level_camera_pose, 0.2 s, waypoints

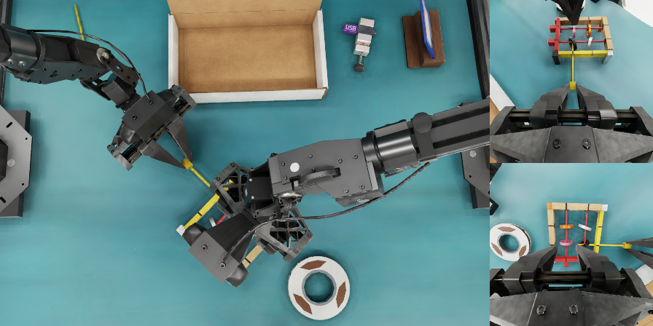R 6 689 50, -18 96 -19, -73 0 68, 36. L -106 728 163, 55 65 -53, -70 0 -72, 11. Camera 766, 0 98 21, 100 0 0
R501672262482596481427500568036 L473682291555565447430500428011

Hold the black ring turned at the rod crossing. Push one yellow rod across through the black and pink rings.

R502678262482596480427500568034 L473682291555564447431501428000
